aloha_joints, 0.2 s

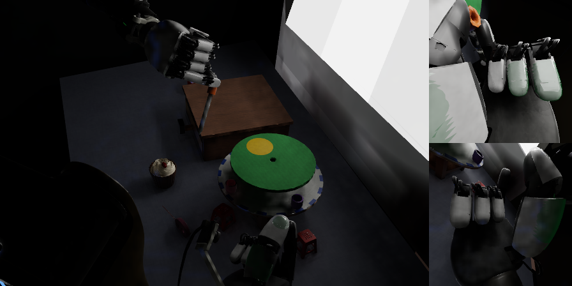R joints -73 -60 65 -158 -51 -86, 460 -239 148, 78 15 61, -55 -30 78, 28, tips 30 101 70, 32 47 74, 19 75 5, 35 73 -7, 50 72 -24. L joints 17 -47 52 72 -38 52, 449 75 227, 35 -36 -86, -1 -92 38, 14, tips 39 -97 65, 37 -57 67, 19 -76 8, 34 -74 -5, 46 -74 -24. Camera 222 -608 667, 25 73 -64, 95 -32 0
[0.289, -0.824, 0.916, 1.260, -0.658, 0.913, 0.15, 0.039, -0.097, 0.065, 0.037, -0.057, 0.067, 0.019, -0.076, 0.008, 0.034, -0.074, -0.005, 0.046, -0.074, -0.024, -1.270, -1.053, 1.127, -2.750, -0.896, -1.500, 0.30, 0.030, 0.101, 0.070, 0.032, 0.047, 0.074, 0.019, 0.075, 0.005, 0.035, 0.073, -0.007, 0.050, 0.072, -0.024]

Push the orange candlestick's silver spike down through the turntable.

[0.137, -1.107, 1.203, 1.617, -0.884, 0.874, 0.00, 0.039, -0.097, 0.065, 0.037, -0.057, 0.067, 0.019, -0.076, 0.008, 0.034, -0.074, -0.005, 0.046, -0.074, -0.024, -1.270, -1.053, 1.127, -2.750, -0.896, -1.500, 0.36, 0.030, 0.100, 0.069, 0.032, 0.048, 0.074, 0.019, 0.075, 0.005, 0.035, 0.073, -0.007, 0.050, 0.072, -0.024]
